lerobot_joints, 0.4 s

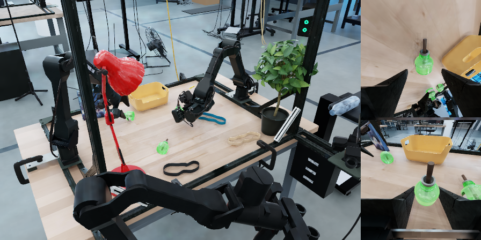R joints 17 124 71 -42 59 95, 40 -85 42, 84 21 -50, 25 -97 0, 46. L joints 36 96 50 -17 17 -103, 167 137 59, 1 -51 -86, 69 -62 37, 71. Camera -1011 598 784, 71 -46 -53, -55 -83 -1
{"right_j1.pos": 17.4, "right_j2.pos": 123.9, "right_j3.pos": 71.0, "right_j4.pos": -41.5, "right_j5.pos": 59.4, "right_j6.pos": 94.9, "right_grip.pos": 58, "left_j1.pos": 35.6, "left_j2.pos": 96.1, "left_j3.pos": 49.7, "left_j4.pos": -17.3, "left_j5.pos": 17.0, "left_j6.pos": -102.8, "left_grip.pos": 89}

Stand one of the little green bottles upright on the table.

{"right_j1.pos": 17.4, "right_j2.pos": 126.2, "right_j3.pos": 70.4, "right_j4.pos": -38.7, "right_j5.pos": 59.3, "right_j6.pos": 95.1, "right_grip.pos": 45, "left_j1.pos": 34.8, "left_j2.pos": 101.4, "left_j3.pos": 49.8, "left_j4.pos": -12.1, "left_j5.pos": 16.9, "left_j6.pos": -103.1, "left_grip.pos": 81}
